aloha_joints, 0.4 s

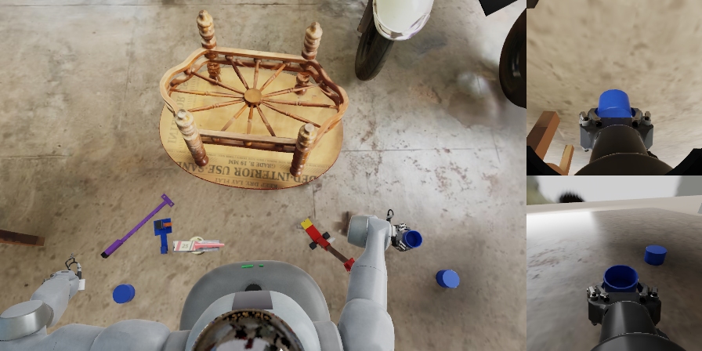R joints -5 69 -152 40 -107 42 16, 297 -692 50, -11 -86 -50, -99 15 -3, 74. L joints 51 -21 48 -50 10 19 21, 111 832 53, -6 61 -79, -99 -10 0, 75. Camera 149 -5 1426, 31 -3 -95, -1 -100 2
[0.895, -0.361, 0.832, -0.872, 0.177, 0.335, 0.361, 0.78, -0.086, 1.211, -2.651, 0.696, -1.873, 0.736, 0.271, 0.77]

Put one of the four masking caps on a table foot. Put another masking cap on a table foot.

[0.803, -0.290, 0.819, -0.885, 0.320, 0.176, 0.277, 0.66, 0.320, 1.156, -2.653, 1.267, -1.594, 0.813, -0.293, 0.66]
